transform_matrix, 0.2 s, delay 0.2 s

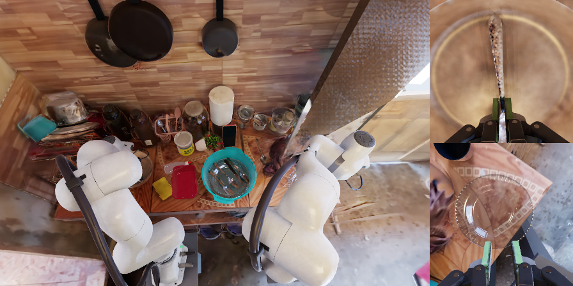R 272 -490 231, 5 -7 -100, -83 -56 0, 29. L 421 491 35, 0 -1 -100, 58 -82 1, 11. Camera -91 28 1210, 49 0 -87, -5 -100 -2
right matrix: 0.561 -0.826 0.045 0.272 -0.823 -0.563 -0.072 -0.490 0.085 0.003 -0.996 0.231; gripper: 0.029
left matrix: 0.815 0.579 -0.002 0.421 0.579 -0.815 -0.009 0.491 -0.006 0.006 -1.000 0.035; gripper: 0.011

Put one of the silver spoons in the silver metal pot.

right matrix: 0.561 -0.826 0.043 0.272 -0.823 -0.563 -0.072 -0.490 0.084 0.005 -0.996 0.231
left matrix: 0.818 0.575 -0.006 0.423 0.575 -0.818 -0.003 0.490 -0.007 -0.001 -1.000 0.034; gripper: 0.000
